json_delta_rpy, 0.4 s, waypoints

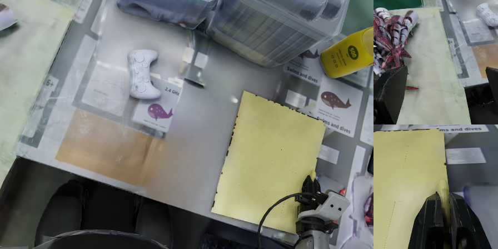R 194 -447 13, 87 -20 -44, -23 -97 0, 9. L 158 280 203, 74 -32 -59, -36 -93 5, 80. Camera 142 30 704, 18 -22 -96, 14 -96 24

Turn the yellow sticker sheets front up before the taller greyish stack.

{"right": {"position": {"x": 1.5, "y": 1.2, "z": 39.8}, "rotation": {"roll": 0.4, "pitch": -0.7, "yaw": 0.4}, "grip": 0.00}, "left": {"position": {"x": 0.0, "y": -0.1, "z": 0.1}}}
